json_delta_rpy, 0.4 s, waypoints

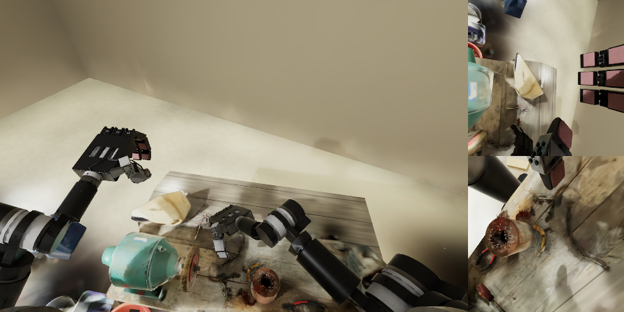R 463 20 131, -30 71 -64, 59 -39 -71, 117, tips -38 84 167, 69 208 225, 67 235 199, 66 255 168. L 603 298 440, 43 -84 -33, -82 -51 25, 65, tips -26 -97 159, -18 -165 176, -26 -185 150, -24 -204 122. Base. Camera 109 1 983, 71 0 -71, 0 -100 0

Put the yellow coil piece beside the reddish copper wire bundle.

{"right": {"position": {"x": -16.0, "y": -59.7, "z": -9.4}, "rotation": {"roll": 1.0, "pitch": -2.0, "yaw": 3.4}, "thumb": {"thumb_x": 0.3, "thumb_y": -0.1, "thumb_z": 0.5}, "index": {"index_x": -0.2, "index_y": 0.0, "index_z": 0.0}, "middle": {"middle_x": 0.1, "middle_y": -0.7, "middle_z": -0.6}, "ring": {"ring_x": 0.6, "ring_y": -0.1, "ring_z": -0.1}}, "left": {"position": {"x": -0.1, "y": 0.3, "z": 0.0}, "rotation": {"roll": 0.0, "pitch": 0.1, "yaw": 0.0}, "thumb": {"thumb_x": -0.4, "thumb_y": 0.1, "thumb_z": 0.0}, "index": {"index_x": -0.2, "index_y": 0.1, "index_z": -0.1}, "middle": {"middle_x": -0.1, "middle_y": 0.1, "middle_z": -0.1}, "ring": {"ring_x": -0.1, "ring_y": 0.2, "ring_z": -0.1}}, "base": {"forward": 0.0, "left": 0.0, "turn_left": 0.1}}
